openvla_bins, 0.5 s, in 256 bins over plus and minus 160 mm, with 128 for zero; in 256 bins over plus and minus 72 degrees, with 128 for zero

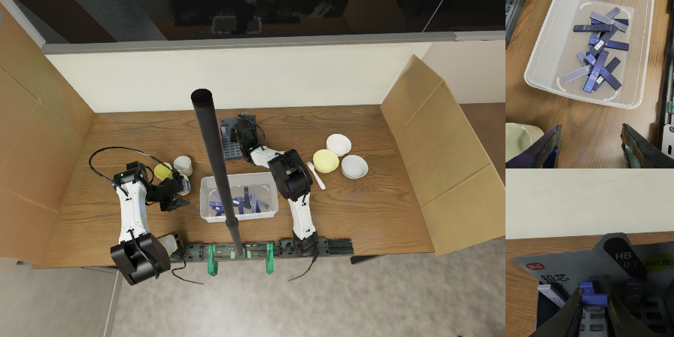R -64 -196 1094, -25 -60 76, 96 -7 26, 18. L -252 107 886, 63 19 76, 32 83 -46, 49. Camera 1007, 0 -48 -88

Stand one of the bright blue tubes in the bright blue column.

128 129 128 128 128 128 12 128 128 128 128 128 128 139
